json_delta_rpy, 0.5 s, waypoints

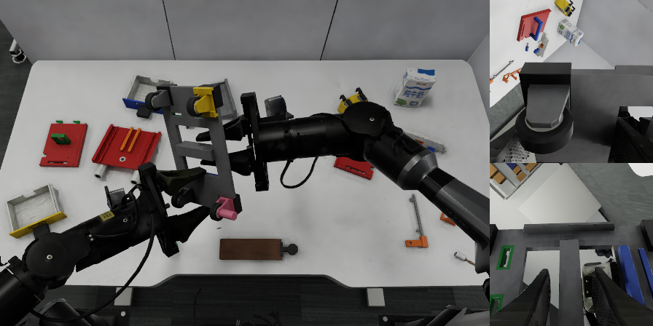R 245 74 341, -3 98 -20, -65 -17 -74, 30. L 196 88 293, 55 -77 -31, 64 16 75, 57. Camera -14 16 840, 43 1 -90, 2 -100 0

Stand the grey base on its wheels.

{"right": {"position": {"x": 1.8, "y": 6.4, "z": -1.2}, "rotation": {"roll": 0.0, "pitch": -0.1, "yaw": -0.6}, "grip": 0.31}, "left": {"position": {"x": 0.2, "y": 0.1, "z": 0.0}, "rotation": {"roll": 0.0, "pitch": -0.1, "yaw": 0.1}, "grip": 0.16}}
